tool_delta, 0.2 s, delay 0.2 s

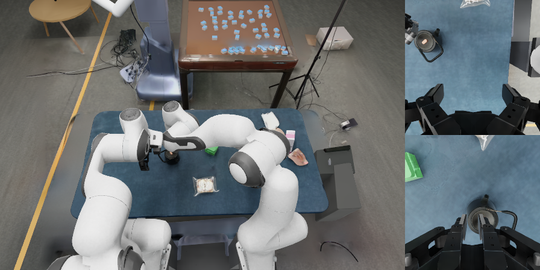R -131 1090 632, 0 100 0, -69 0 -72, 18. L -245 952 477, -1 100 -2, 1 -2 -100, 85. Camera 1263, 0 84 54, 100 0 0

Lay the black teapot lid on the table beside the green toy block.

R458519560500501518501
